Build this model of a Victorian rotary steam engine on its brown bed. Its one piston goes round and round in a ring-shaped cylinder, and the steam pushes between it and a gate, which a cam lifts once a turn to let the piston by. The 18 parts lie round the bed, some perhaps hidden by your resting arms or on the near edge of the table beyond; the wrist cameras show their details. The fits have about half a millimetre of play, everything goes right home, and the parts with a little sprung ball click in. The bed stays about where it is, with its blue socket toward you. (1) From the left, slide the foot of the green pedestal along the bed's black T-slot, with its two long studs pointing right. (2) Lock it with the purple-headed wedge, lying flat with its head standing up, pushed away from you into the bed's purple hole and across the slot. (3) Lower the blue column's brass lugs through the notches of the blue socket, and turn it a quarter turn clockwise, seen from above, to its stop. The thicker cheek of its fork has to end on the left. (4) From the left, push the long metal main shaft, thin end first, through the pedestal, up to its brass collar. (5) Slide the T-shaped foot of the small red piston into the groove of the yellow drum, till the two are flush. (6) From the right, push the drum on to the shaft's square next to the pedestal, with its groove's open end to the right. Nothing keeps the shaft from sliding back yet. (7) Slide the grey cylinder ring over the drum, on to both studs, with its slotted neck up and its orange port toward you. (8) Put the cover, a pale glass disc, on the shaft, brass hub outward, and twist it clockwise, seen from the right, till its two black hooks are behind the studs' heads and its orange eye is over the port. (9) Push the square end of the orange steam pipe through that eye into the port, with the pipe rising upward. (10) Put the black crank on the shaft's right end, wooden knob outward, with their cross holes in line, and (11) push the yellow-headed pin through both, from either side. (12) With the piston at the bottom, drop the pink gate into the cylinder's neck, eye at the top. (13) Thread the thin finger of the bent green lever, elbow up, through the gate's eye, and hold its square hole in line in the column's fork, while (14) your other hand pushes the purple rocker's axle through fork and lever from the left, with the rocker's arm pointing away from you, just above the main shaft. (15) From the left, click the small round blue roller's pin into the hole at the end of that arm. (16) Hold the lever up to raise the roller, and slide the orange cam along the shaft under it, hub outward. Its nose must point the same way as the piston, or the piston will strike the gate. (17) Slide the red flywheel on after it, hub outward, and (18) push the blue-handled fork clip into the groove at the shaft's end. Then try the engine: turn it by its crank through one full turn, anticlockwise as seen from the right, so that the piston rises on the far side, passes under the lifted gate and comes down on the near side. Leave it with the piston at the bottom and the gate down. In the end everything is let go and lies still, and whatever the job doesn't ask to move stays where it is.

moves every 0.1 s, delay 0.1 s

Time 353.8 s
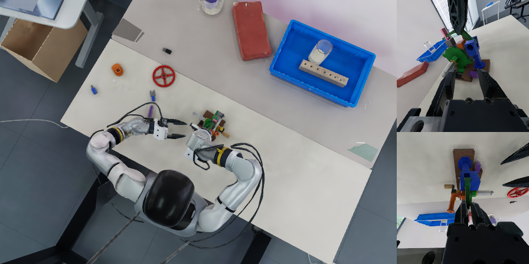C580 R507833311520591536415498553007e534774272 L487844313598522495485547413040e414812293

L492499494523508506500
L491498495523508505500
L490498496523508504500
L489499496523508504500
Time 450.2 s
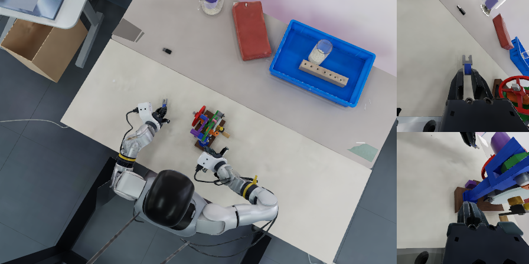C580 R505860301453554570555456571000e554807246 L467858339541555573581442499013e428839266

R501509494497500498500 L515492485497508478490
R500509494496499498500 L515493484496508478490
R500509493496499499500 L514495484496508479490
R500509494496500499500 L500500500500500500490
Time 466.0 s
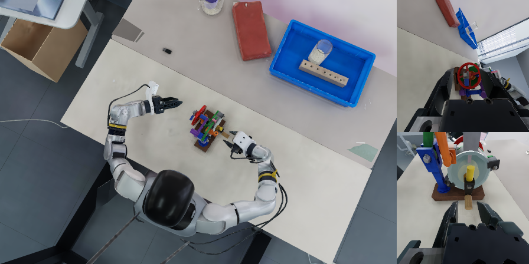C580 R525856311429549550557499582035e552808251 L482840342593527525535416458049e426827292

R498506504
R496508504
R497508503
R497508503
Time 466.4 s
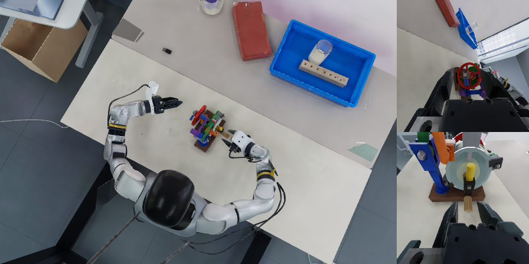C580 R524857312429549550557498582035e551809252 L482840342593527525535416458049e426827292

R498506502
R499504501
R500503500
R500502500500499499465
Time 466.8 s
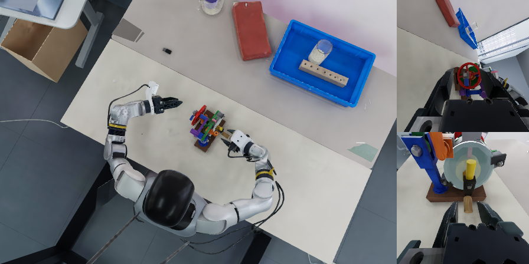C580 R523858313429549550557498582035e550810253 L482840342593527525535416458049e426827292

R500502500500499499465
R500502500500499499479
R499501500500499499486
R499501500500499500486
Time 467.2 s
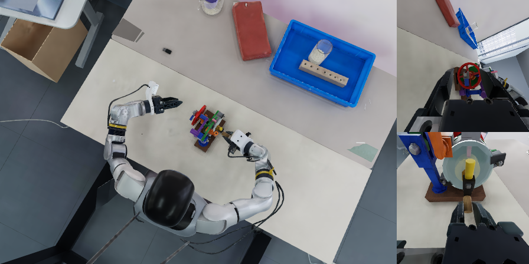C580 R524859313429549551557497582015e550811253 L482840342593527525535416458049e426827292

R499501499500499500486
hold
hold
hold
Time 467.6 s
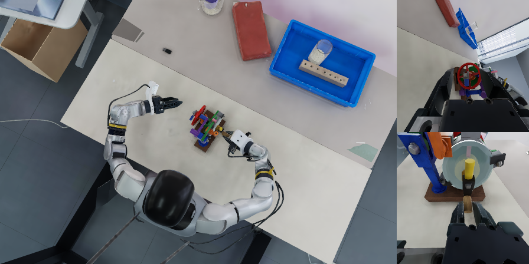C580 R524859313429549551557497582015e550811254 L482840342593527525535416458049e426827292

hold
R501500502
R503499505
R505498507
R506497508
R506496508
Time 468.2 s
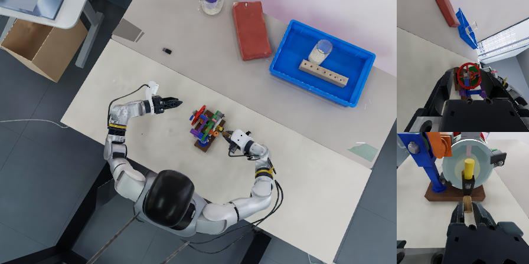C580 R524859314428549548555498584015e549811255 L482840342593527525535416458049e426827292

R507495509
R507493509
R507492509
R507491508
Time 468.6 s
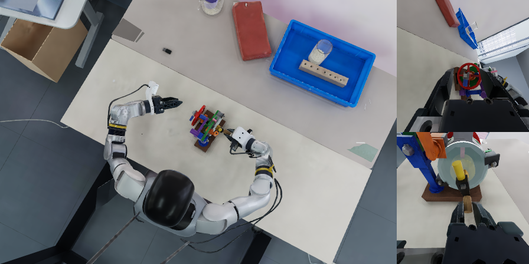C580 R525858316428550548555498584015e548812256 L482840342593527525535416458049e426827292

R506490508
R506488508
R505489508
R505488507
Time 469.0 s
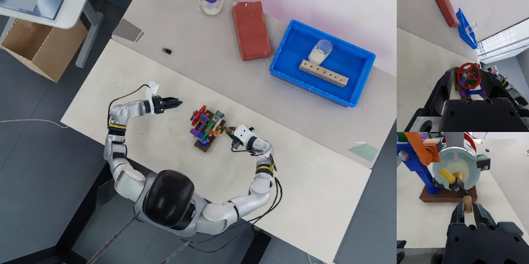C580 R526857317429550549556498583015e548811257 L482840342593527525535416458049e426827292

R505486507
R504486506
R503486505
R502486503
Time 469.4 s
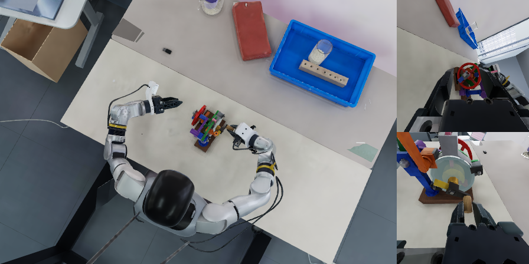C580 R528854319429550550556498583015e549809257 L482840342593527525535416458049e426827292

R502486503
R501486502
R500487501
R499487500
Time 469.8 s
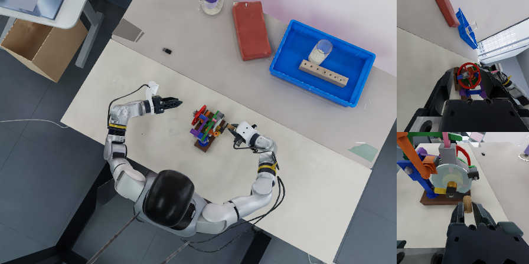C580 R528850319430550550557497582015e550807257 L482840342593527525535416458049e426827292

R498488499
R498488498
R497489497
R497490497
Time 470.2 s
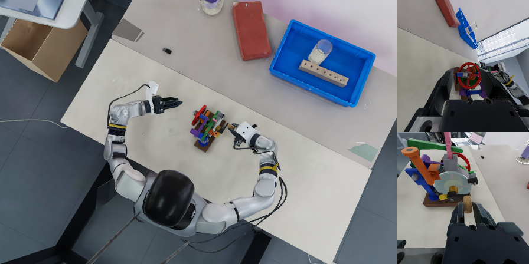C580 R528847318430550551557497582015e551805255 L482840342593527525535416458049e426827292

R496491496
R496492495
R496492494
R495493494
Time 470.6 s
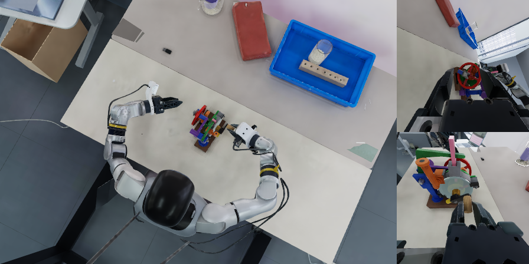C580 R527845317430549551557496582015e552803253 L482840342593527525535416458049e426827292

R495494494
R495495494
R495496493
R495497493
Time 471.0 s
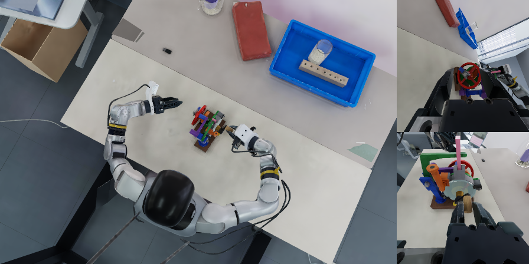C580 R526843315430549551557497582015e554801251 L482840342593527525535416458049e426827292

R494498492
R494498492
R494499492
R495500493
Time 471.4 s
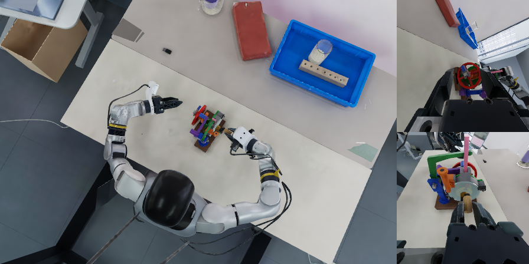C580 R524843313429549551557497582015e554799249 L482840342593527525535416458049e426827292

R495501493
R495502493
R495503493
R495504493
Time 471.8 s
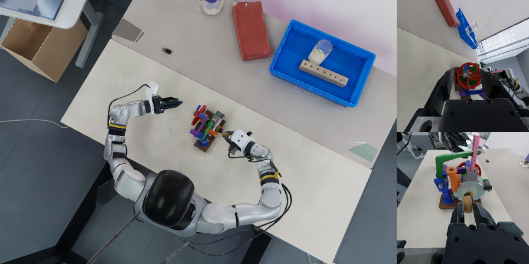C580 R522843310429549550556498583015e555799247 L482840342593527525535416458049e426827292

R496504494
R496504494
R497504495
R497504495
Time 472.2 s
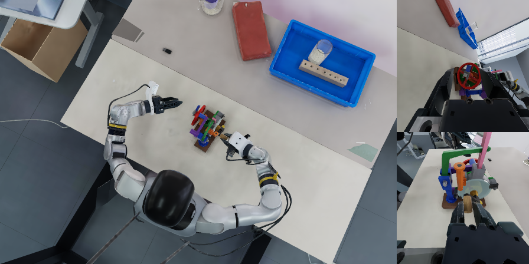C580 R520845308429549550556498583015e555799246 L482840342593527525535416458049e426827292

R498505496
R498505497
R498506497
R498507497
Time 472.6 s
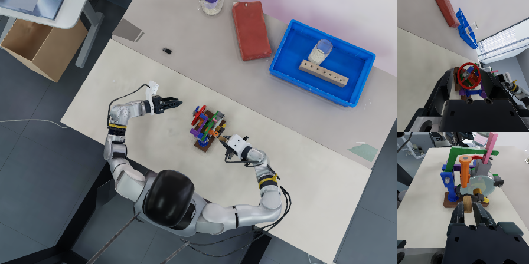C580 R520847307429550550556498583015e555800246 L482840342593527525535416458049e426827292

R498507498
R499507499
R499507500
R500507500
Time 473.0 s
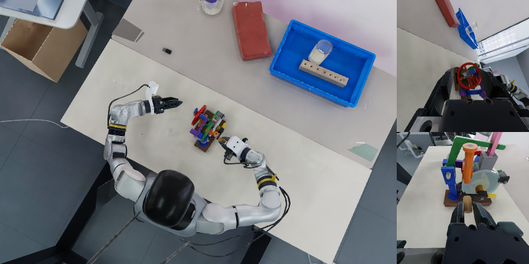C580 R519850306429549550556498583015e555802246 L482840342593527525535416458049e426827292

R500507500
R501507501
R501508501
R501507502
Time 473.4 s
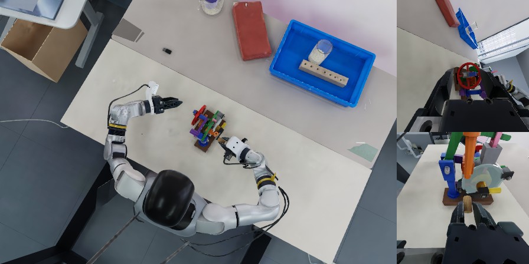C580 R519853306429549550557498582015e554804247 L482840342593527525535416458049e426827292

R502507503
R503507503
R503507503
R503506504
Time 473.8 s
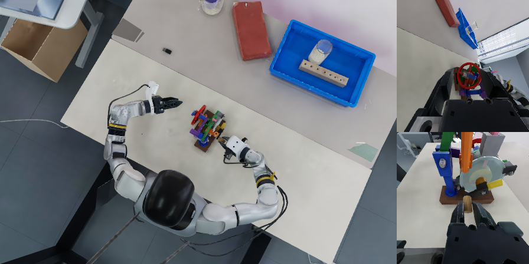C580 R520855307429549551557497582015e554806248 L482840342593527525535416458049e426827292

R504505504
R504505504
R504504505
R505504506
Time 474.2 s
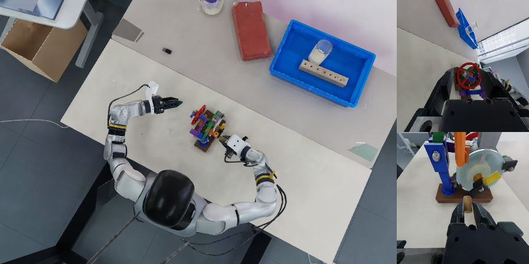C580 R521857309429549550556496583015e552808250 L482840342593527525535416458049e426827292

R505504506
R505503506
R505502506
R505502506
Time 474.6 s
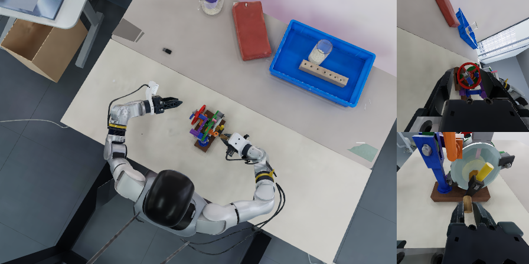C580 R522858311429550550556496583015e551810252 L482840342593527525535416458049e426827292

R505501507
R506500508
R506499508
R504499506
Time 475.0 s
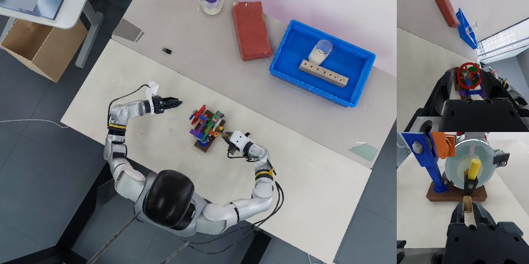C580 R523859313428549549555497583015e550811253 L482840342593527525535416458049e426827292

R503499504
R502499502
R502499502
R501499502
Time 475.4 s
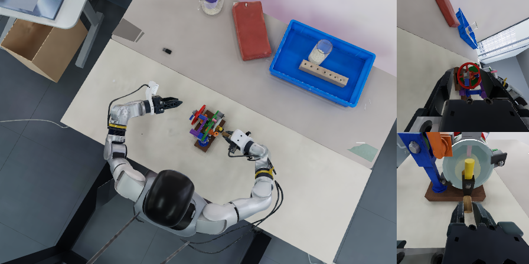C580 R524859313428549549555497583015e550811254 L482840342593527525535416458049e426827292

R502499502
R501499501
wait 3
R502499501
R502498502
R501498502
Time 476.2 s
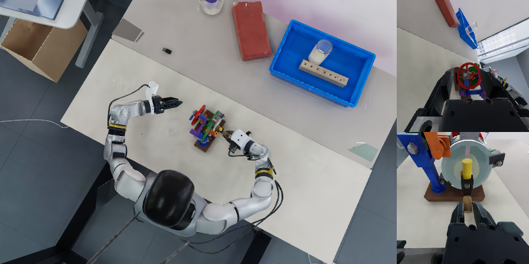C580 R524859314428549549556498583015e550811254 L482840342593527525535416458049e426827292

R501499502
R500499502500500500514
R500499502500500500513
R500499501500500500511
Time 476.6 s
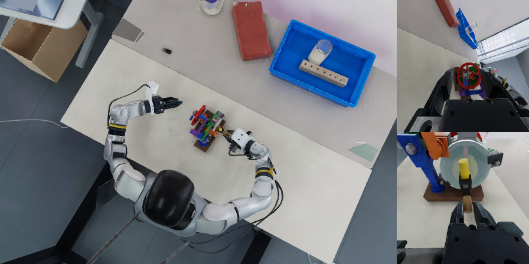C580 R524859314429550549556498583021e550811254 L482840342593527525535416458049e426827292

hold
hold
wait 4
R503495496501500501500
R507491491502500502500
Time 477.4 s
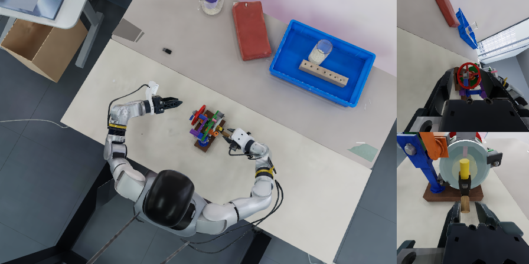C580 R525858314429550550557498582028e550811254 L482840342593527525535416458049e426827292

R510487488502500503500
R509487488502499504500
R500486489504499509480
R491484491508499513480
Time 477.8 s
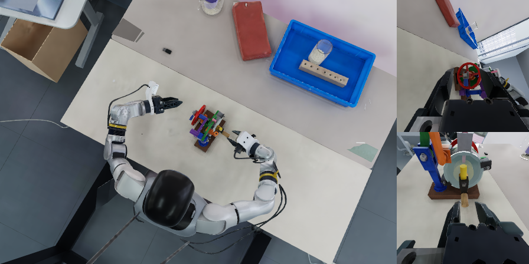C580 R528853311427545552557497582019e552810250 L482840342593527525535416458049e426827292

R485481491510500516489
R485479493511500516500
R485479492511500517500
R485479493511499517500
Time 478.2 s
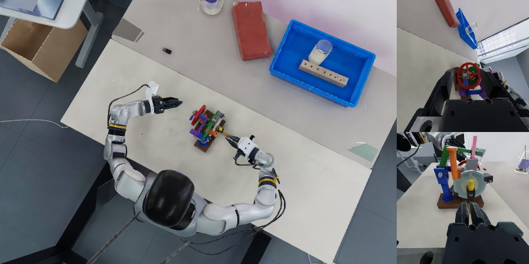C580 R524848308421525556558498582005e552812247 L482840342593527525535416458049e426827292

R484479492511499517500
R484479492511499517500
R489486494508500511500
R494493497504500506500
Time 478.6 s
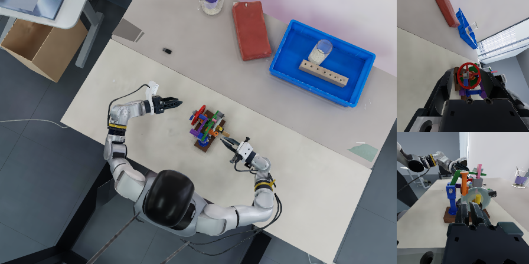C580 R519841306418503558558499582005e551815245 L482840342593527525535416458049e426827292

R498498498
R498501497
R498502497
R498502497
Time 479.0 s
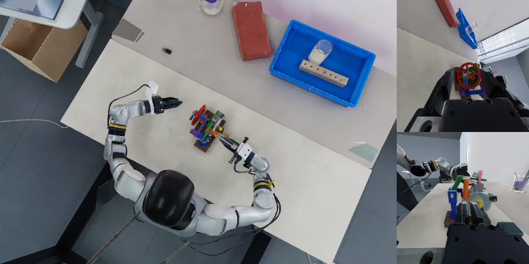C580 R519840306418501558558498582005e551816244 L482840342593527525535416458049e426827292

R499501498
hold
hold
hold
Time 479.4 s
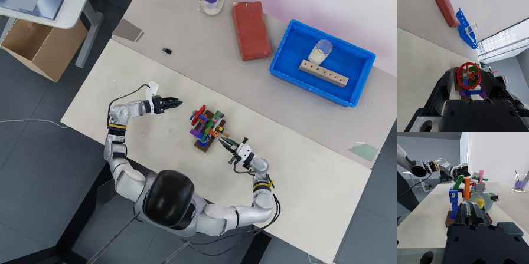C580 R518840306418501557557499582005e551816244 L482840342593527525535416458049e426827292

hold
R497501501
R495501503
R494502503
R494501502
R495501502
R495500502
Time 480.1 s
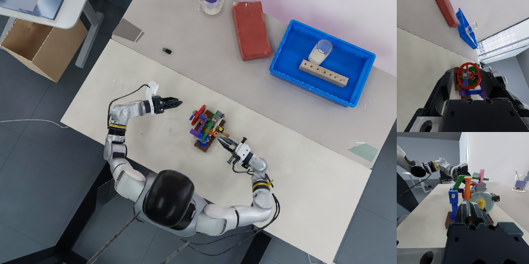C580 R517841306418500558558500582005e550816244 L482840342593527525535416458049e426827292

R496500503
R495500502
R495500502
R496500502
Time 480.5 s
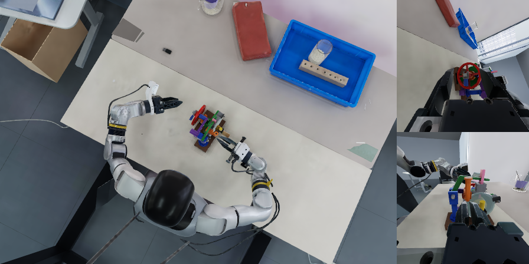C580 R516841307418500558558500582005e550816245 L482840342593527525535416458049e426827292

R496500502
R495500502
R496501502
R499500500
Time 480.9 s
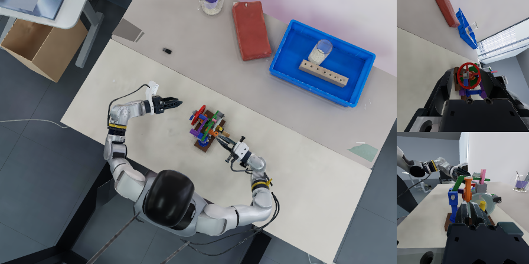C580 R515841307418500558558500582005e550816245 L482840342593527525535416458049e426827292

R502500498
R505501496
R507501496
R507500497
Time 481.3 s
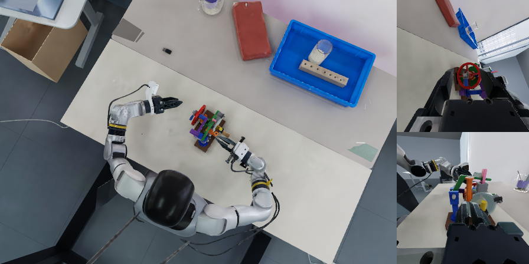C580 R516841306418501557557500582005e550816245 L482840342593527525535416458049e426827292

R507498498500500500540
R508498497500500500540
R509498496500500500540
R509498496500501500523
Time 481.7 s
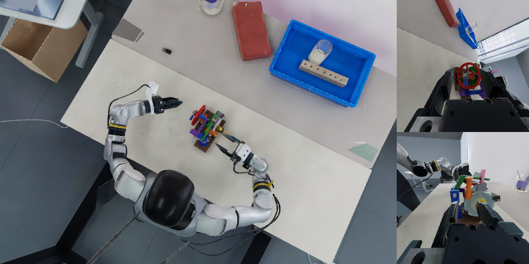C580 R518841305417501556556499583043e551816244 L482840342593527525535416458049e426827292

R508498496500501500511
R508498496
R507497496
R507497496
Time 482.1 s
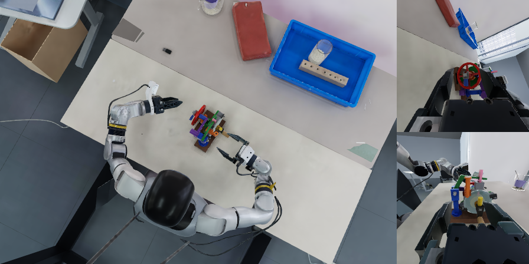C580 R521840304418501557557500582060e551815243 L482840342593527525535416458049e426827292

R507498497
R507498497
R507497497
R509497496
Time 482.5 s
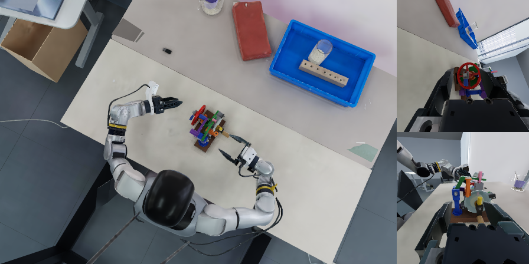C580 R523839302418501557557500582060e552814241 L482840342593527525535416458049e426827292

R508497496
R507496496
R507496496
R507496496
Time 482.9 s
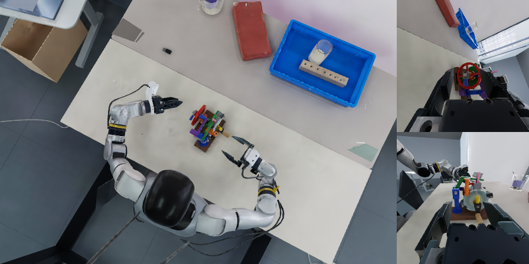C580 R525838300418501557557499582060e553813240 L482840342593527525535416458049e426827292

R507496496
R508496496
R508496496
R507496496
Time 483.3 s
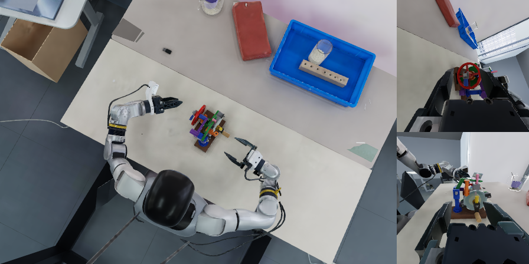C580 R527837299418501557557499582060e553812239 L482840342593527525535416458049e426827292

R507496496
R507496496
R507496496
R507496496
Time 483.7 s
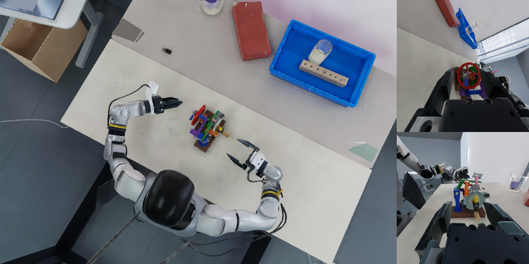C580 R529835297418501557557499582060e554811238 L482840342593527525535416458049e426827292

R508495496
R507496496
R505497498
R502499499
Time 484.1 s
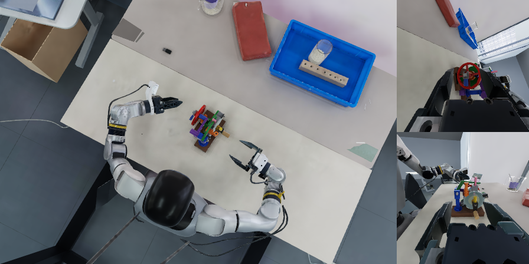C580 R531834296418501557557499582060e554810237 L482840342593527525535416458049e426827292

hold
hold
hold
hold
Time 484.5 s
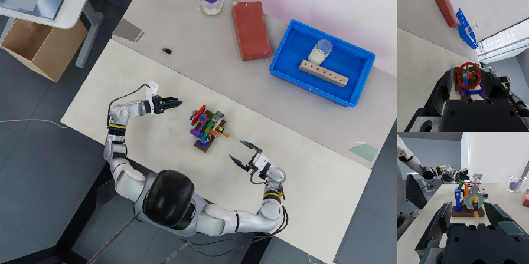C580 R531834296418501557557499582060e554810237 L482840342593527525535416458049e426827292

hold
hold
hold
hold
